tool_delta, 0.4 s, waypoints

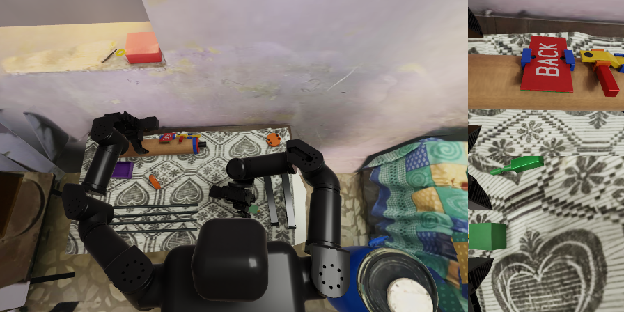R 65 1114 173, 29 95 -10, 30 0 95, 56. L -401 1062 465, 16 99 2, 7 1 -100, 94. Camera 1153, -1 94 35, 100 1 0

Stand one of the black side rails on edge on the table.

R480513472497514524501 L501502547499500501499
